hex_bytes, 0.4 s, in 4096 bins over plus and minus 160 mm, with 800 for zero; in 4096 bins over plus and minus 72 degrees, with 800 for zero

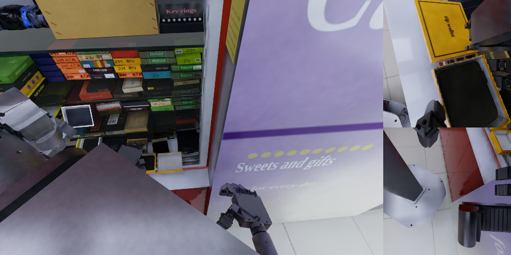R 127 712 201, -50 86 -12, -46 -38 -80, 121, tips -60 -29 152, -101 -167 146, -76 -187 143, -6 -90 63. L -268 807 461, 3 100 -8, -30 8 95, 91, tips -58 64 141, -85 175 130, -53 183 130, -11 105 33. Base. Head 34 49. Camera 879, 0 75 66, 100 0 0

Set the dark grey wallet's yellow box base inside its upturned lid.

8008008008008008000018008008008008008008008008008008008007F97E76E87FE801804597800800800800800800800800800800800800800800800800800
